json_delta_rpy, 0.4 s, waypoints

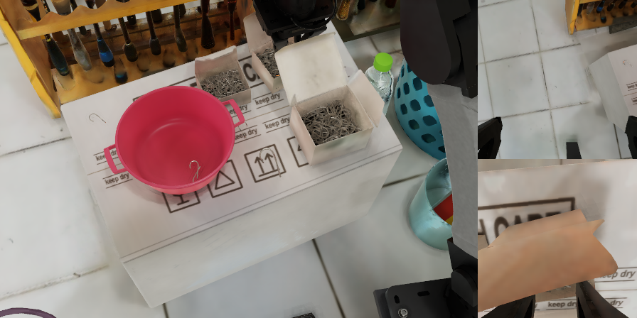R 416 -154 67, 4 1 -100, 20 -98 0, 29. L 272 353 314, 47 1 -88, -1 -100 -1, 90. Camera -117 -4 714, 47 -6 -88, -14 -99 0

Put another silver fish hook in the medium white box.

{"right": {"position": {"x": -35.1, "y": 108.5, "z": 74.2}, "rotation": {"roll": 11.9, "pitch": -9.9, "yaw": -25.3}, "grip": 0.23}, "left": {"position": {"x": 0.0, "y": 0.0, "z": 0.1}}}
